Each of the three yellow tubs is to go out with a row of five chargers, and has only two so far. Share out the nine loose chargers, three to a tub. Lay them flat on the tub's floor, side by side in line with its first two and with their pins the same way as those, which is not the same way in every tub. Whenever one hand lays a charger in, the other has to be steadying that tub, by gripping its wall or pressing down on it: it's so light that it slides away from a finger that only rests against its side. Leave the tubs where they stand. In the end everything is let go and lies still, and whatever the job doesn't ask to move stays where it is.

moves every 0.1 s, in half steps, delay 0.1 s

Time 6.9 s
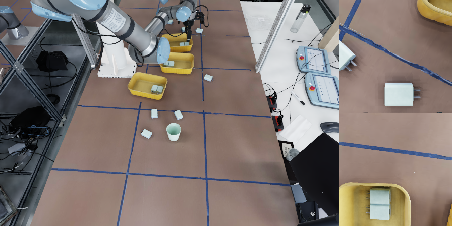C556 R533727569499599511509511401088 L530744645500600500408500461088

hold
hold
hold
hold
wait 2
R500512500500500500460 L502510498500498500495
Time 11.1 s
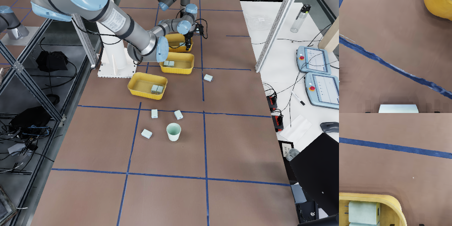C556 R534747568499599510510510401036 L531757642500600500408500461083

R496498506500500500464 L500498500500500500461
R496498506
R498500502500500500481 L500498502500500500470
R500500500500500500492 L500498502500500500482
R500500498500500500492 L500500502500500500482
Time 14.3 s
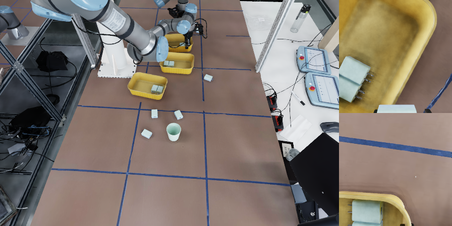C556 R534747569499599510510510401008 L523737605500600501457499590062

L439486356498578500490
L451488391498558500490
L465492428498538500490
L479496457500520500490
L489498477500510500490
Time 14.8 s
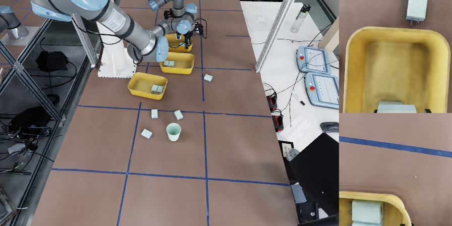C556 R534747569499599510510510401008 L516736589500600500489500599062

L493500486
L496500492
L496500494
L498500496
hold
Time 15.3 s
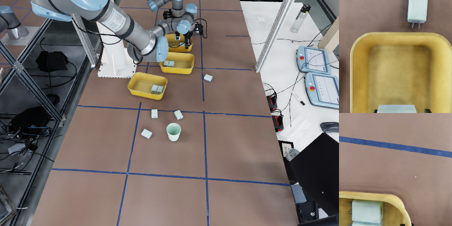C556 R534747569499599510510510401008 L515736586500600501492499600062

hold
hold
hold
hold
L500512502
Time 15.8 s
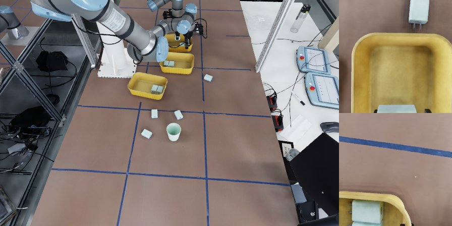C556 R534747569499599510510510401008 L514736586500600500491500600062

L500524502
L498536502
L498544504
L498548504500502502490
L498548504
L498550504
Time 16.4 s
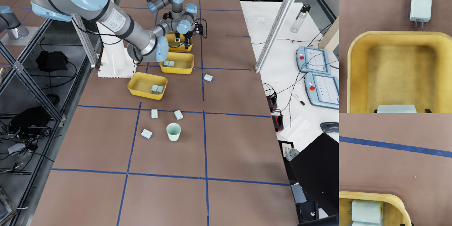C556 R534747569499599510510510401008 L514741586500600500492500600062

L498550504
L498550504
L498550504
L500550504
L502550504
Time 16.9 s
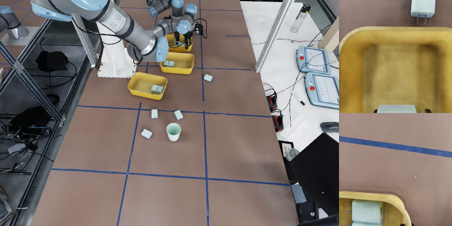C556 R534747569499599510510510401008 L514747586499600500492500600062

L502546502
L504542502
L504534500
L504528502
L504522500
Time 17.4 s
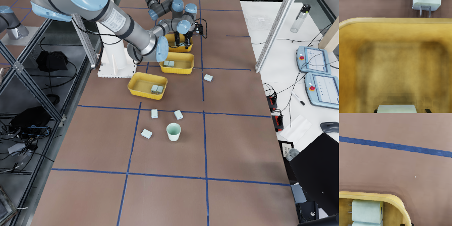C556 R534747569499599510510510401008 L514754587499600500492500600062

L502516500
L502512500502502500514
L502508500502502500508
L500504502500502500508
L500502502500502500508
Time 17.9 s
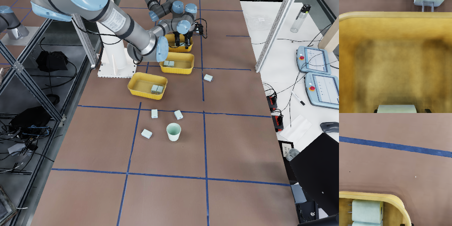C556 R534747569499599510510510401008 L515756587499600500492499600063

L500492502500500500507
L500480502
L500458502
L500434502
L502404502
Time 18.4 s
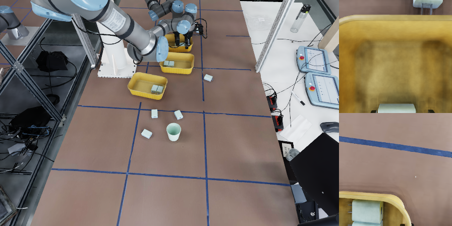C556 R534747569499599510510510401008 L515753587499600501493499600070

L502380502
L530372530500500500508
L558372559500500500508
L584376587500484500508
L601380604500466500508
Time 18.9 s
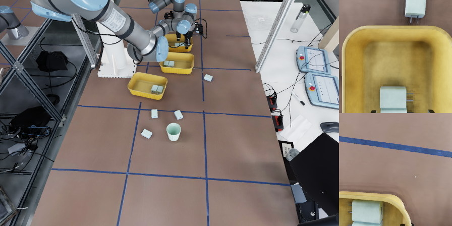C556 R534747569499599510510510401008 L517738589499600501493499600072

L581410585500466498500
L556438561500466498500
L532464534500468498500
L515480517500478500500
L509490509500484500500
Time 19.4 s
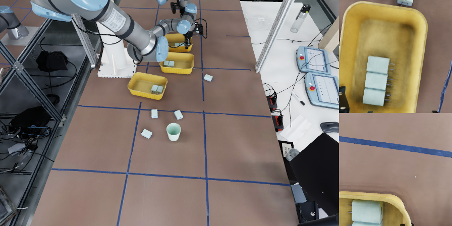C556 R534747569499599510510510401008 L528725600499600501476499597078

L504494506500492500500
L504496504
L502496502
L502496502
hold
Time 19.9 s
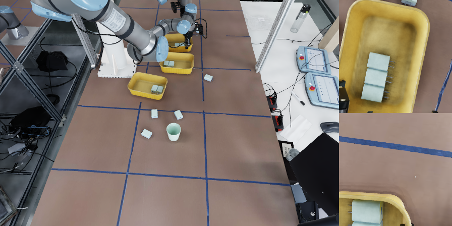C556 R534747569499599510510510401008 L529725601499600501473499596078

hold
L506504506500494500500
L523514519500484500500
L548530537500466500500
L578548563502446500500
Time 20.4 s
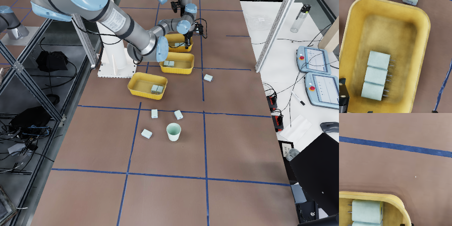C556 R534747569499599510510510401008 L530725602499600500470499595078

L604562590502428500500
L621572617502412500500
L633576638500402500500
L634576652500396500500
L626570658498398498500
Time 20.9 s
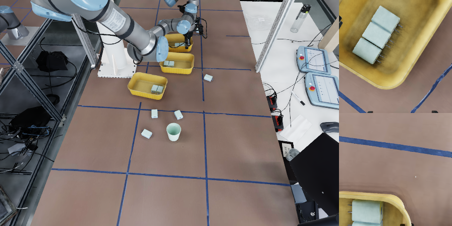C556 R534747569499599510510510401008 L547735618499600501432499574078

L612562655498404498500
L591550639498418498500
L567538608500438500500
L543524573500460500500
L525516543500478500500
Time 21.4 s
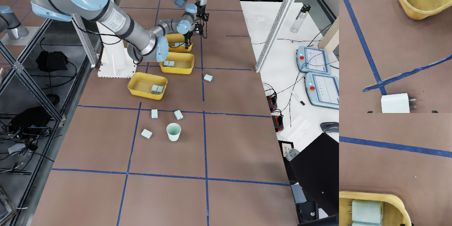C556 R534747569499599510510510401008 L561742637500600500409500541078

L511508521500488500500
L507506510
L502504504
hold
hold
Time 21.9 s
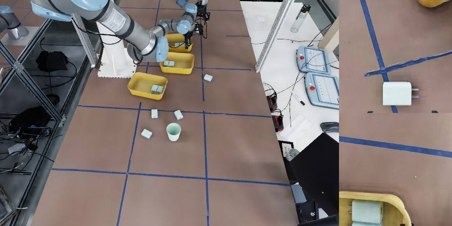C556 R534747569499599510510510401008 L563744641500600500406500533078

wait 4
L498508492
L495518488
L493528482
L491536481
L491540483
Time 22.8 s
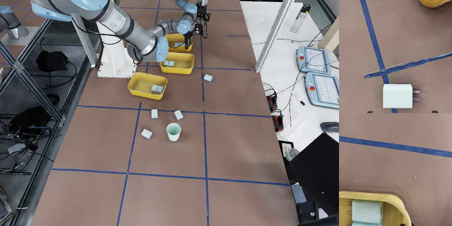C556 R534747569499599510510510401008 L563746640500600500406500533078

L491544483
L493546486
L493546490
L496544494
L498542496
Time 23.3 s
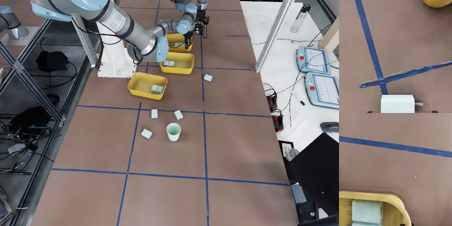C556 R534747569499599510510510401008 L562752638500600500406500533078

L498534498
L498528498
L498522500
L498516500
L498512500
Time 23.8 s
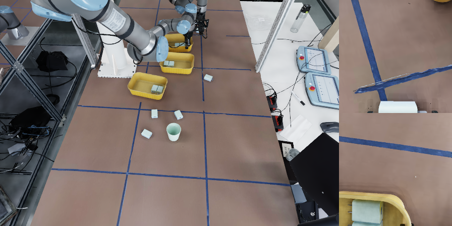C556 R534747569499599510510510401008 L562757638500600500406500533078

L498508500
L498504498500500502466
L498502498500500502466
L498500498500500502466
hold
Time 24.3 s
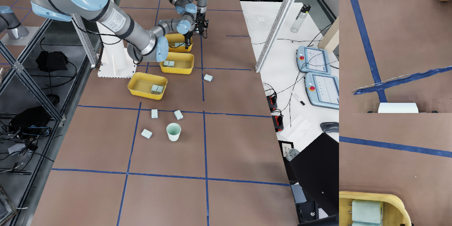C556 R534747569499599510510510401008 L562757637499600500406499533069

L498490500500500500476
L500482502500500500482
L500460502500500500482
L502440502500500500482
L479422481
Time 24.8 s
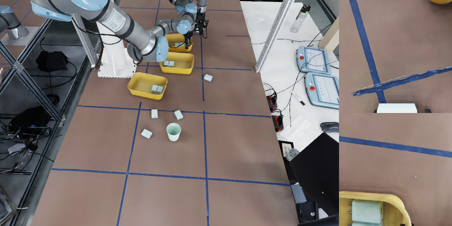C556 R534747569499599510510510401008 L562755637499600500406499534062

L453412457
L430408436
L415404423
L405406416500518498490
L402404412500534498490
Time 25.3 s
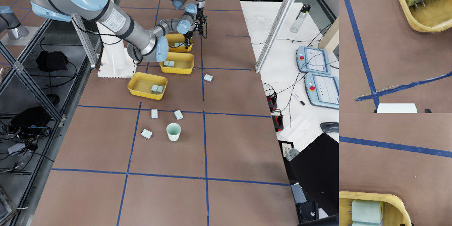C556 R534747569499599510510510401008 L553742629499600500406499534062

L424428433500540498490
L447450455500540500490
L470472476500530500490
L485486489500520500490
L494492494500510500490
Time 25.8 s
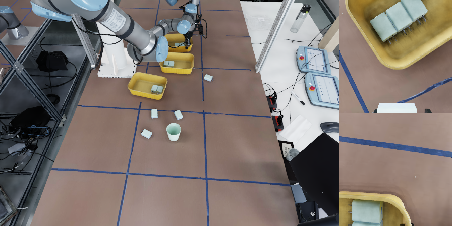C556 R534747569499599510510510401008 L544733621499600500413499549062

L498496498
hold
hold
L491500491500506498490
L472506468500522500490
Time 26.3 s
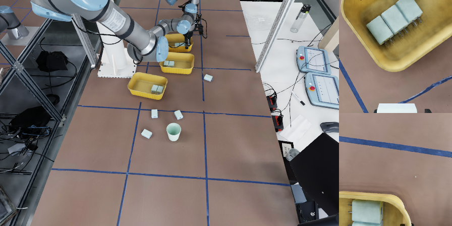C556 R534747569499599510510510401008 L544732620499600500415499553062

L440514436502546500490
L406518400502574500490
L372520368502598500490
L346518349500614500490
L330514344500620500490
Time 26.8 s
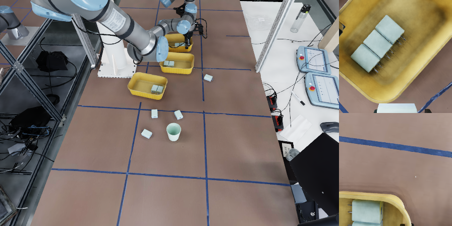C556 R534747569499599510510510401008 L531735607499600501437498578062

L330508352498618500490
L346502373498604500490
L380498403498580500490
L418498437498552500490
L452498463498530500490
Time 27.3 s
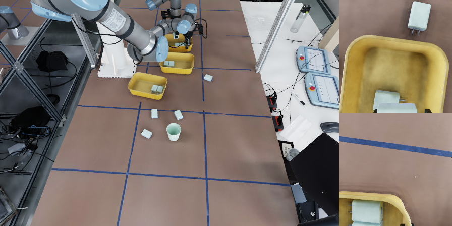C556 R534747569499599510510510401008 L509736588500600501486499599062

L475500482498516500490
L489500491498508500490
L496500494
hold
hold
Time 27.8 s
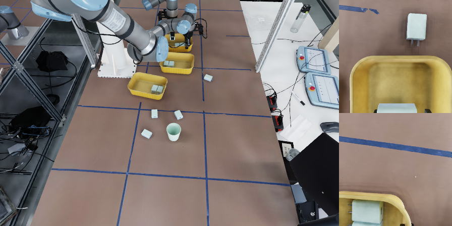C556 R534747569499599510510510401008 L505736586500600500494500600062

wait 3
L500512502
L500524502
L500534502
L500542502
L498546502
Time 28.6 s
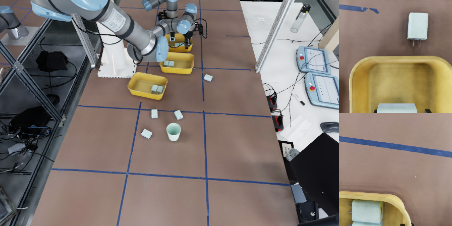C556 R534747569499599510510510401008 L505738586500600500494500600062

L498548502
L498548502
L498548502
L500548502
L500548502
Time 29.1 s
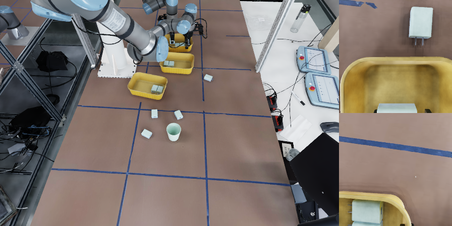C556 R534747569499599510510510401008 L505744586500600500494500600062

L502548502
L502548502
L504544500
L504542500
L506534500
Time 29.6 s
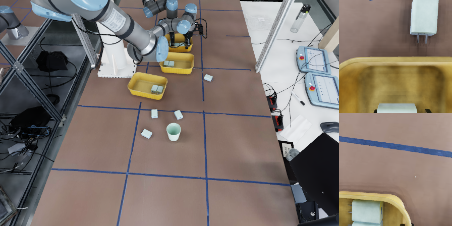C556 R534747569499599510510510401008 L505752586500600500493500600062

L504528500
L504520500
L504514500
L502510500502498500514
L502506500502498500508
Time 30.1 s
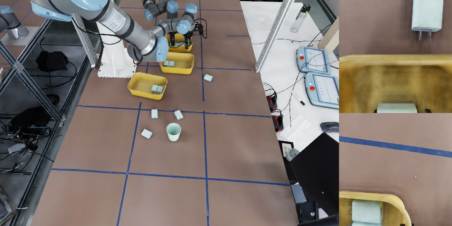C556 R534747569499599510510510401008 L506756586500600500493500600062

L500504500502498500508
L500502500502500500508
L500490500500500500507
L500480500
L500456500
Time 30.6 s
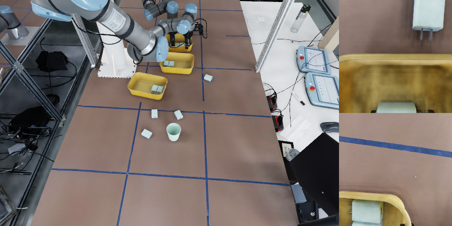C556 R534747569499599510510510401008 L506756586500600501493499600070

L502434500
L504404502
L504380502
L516372537500484500508
L531372572500466500508
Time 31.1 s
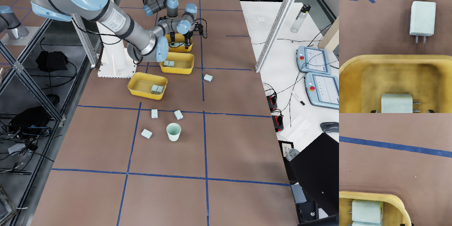C556 R534747569499599510510510401008 L506745586499600500493499600070

L528402570500424500508
L524434557500386500508
L514462535500356500500
L507480518500336500500
L505488510500326500500
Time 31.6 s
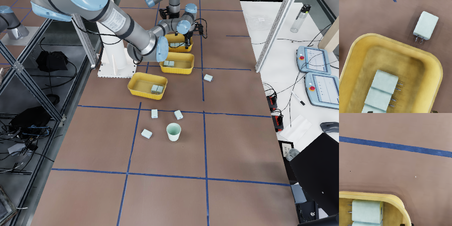C556 R534747569499599510510510401008 L509732594499600500445499583078

L502494504500322500500
L502496502500318500500
L502496502500316500500
L502496502500356498500
L502496502500398498500
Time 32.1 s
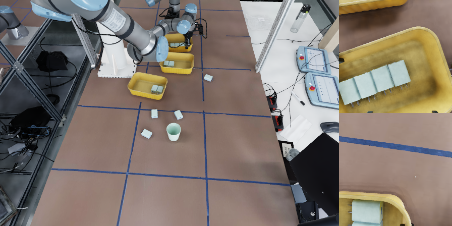C556 R534747569499599510510510401008 L510732595499600500402499518078

L502496502500438498500
L502496500500468500500
L502498500500484500500
L504500504500490500500
L513504515500486500500
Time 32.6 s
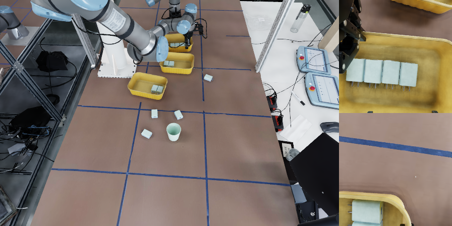C556 R534747569499599510510510401008 L510731595500600500401500484078

L526510534500474500500
L542518560502460500500
L555526587502444500500
L567532612502428500500
L577536638502414498500
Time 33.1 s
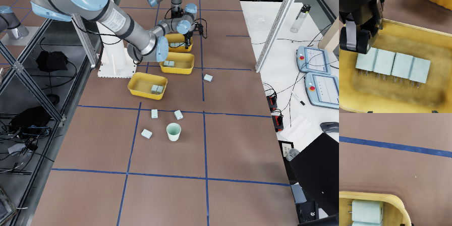C556 R534747569499599510510510401008 L515734603499600501407500464078

L584538659502402498500
L585538677502394498500
L582536693502388498500
L577532704500384498500
L569528710500384498500
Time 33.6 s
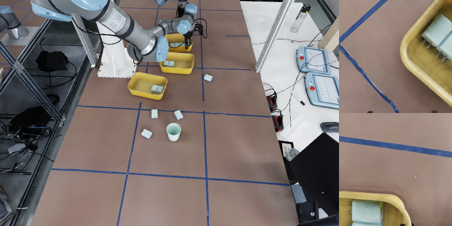C556 R534747569499599510510510401008 L527740628500600502438501421078

L559524711498384498500
L549518707498390498500
L536514696498396498500
L527510679498406498500
L518508655498418500500
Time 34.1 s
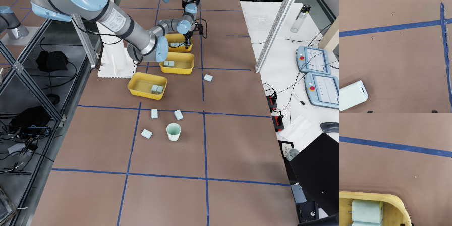C556 R534747569499599510510510401008 L535743658500600501492501400078

L510504628498434500500
L506502594498452500500
L502502562498470500500
L502500536500484500500
L501500520500492500500
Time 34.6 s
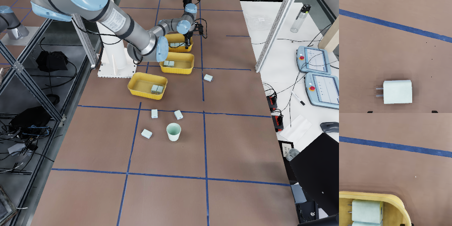C556 R534747569499599510510510401008 L536744674500600500521500402078

L501500512
L500500508
L500500506
hold
hold
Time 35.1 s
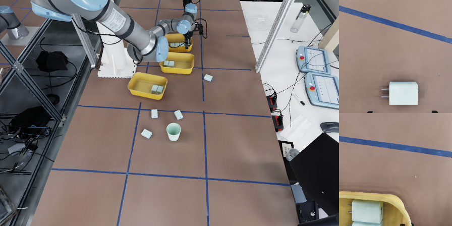C556 R534747569499599510510510401008 L536744675500600500522500403078

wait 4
L506508500
L510518503
L516528503
L518534505
L518540503
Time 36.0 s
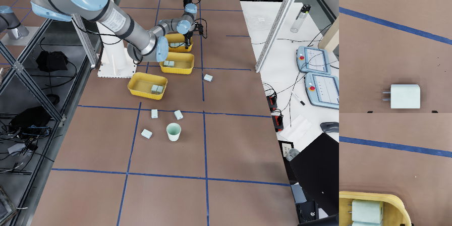C556 R534747569499599510510510401008 L538746676500600500522500402078

L516544503
L512546501
L508546500
L504544500
L502542498
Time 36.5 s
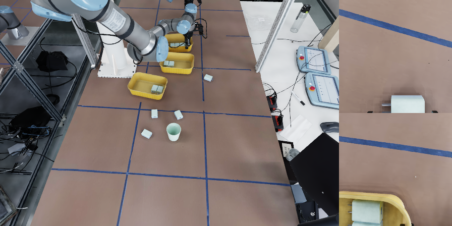C556 R534747569499599510510510401008 L540752677500600500522500402078

L502534498
L500528498
L500522498
L500516496
L500510496
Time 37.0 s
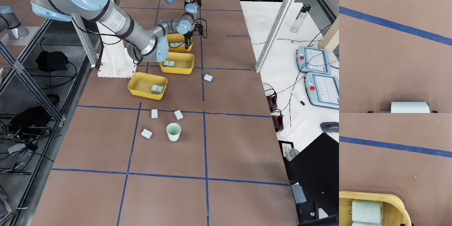C556 R534747569499599510510510401008 L540756677500600500522500402078

L500508496
L500504496500500500466
L500502496500500500466
L500500498500500500466
hold
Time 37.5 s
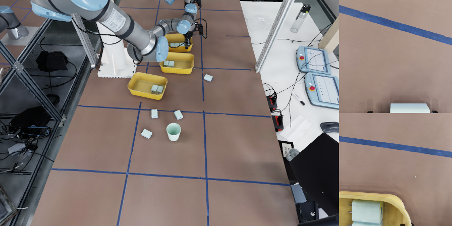C556 R534747569499599510510510401008 L540757677500600500522500402069

L500490498500500500476
L500482500500500500482
L500460500500500500482
L500440502500500500482
L488422473
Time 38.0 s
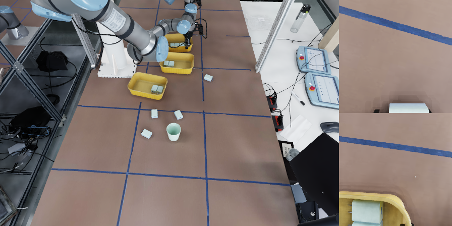C556 R534747569499599510510510401008 L540756676500600500522500402062

L476412441
L464406412
L455404393
L449404381
L446404377
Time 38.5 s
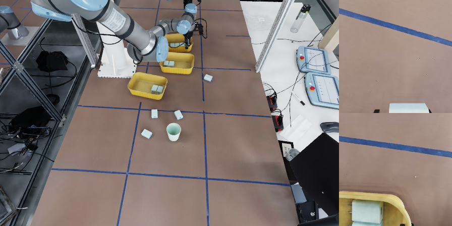C556 R534747569499599510510510401008 L536742665500600500522500402062

L458426406
L472448438
L484470465
L491484483
L496492492
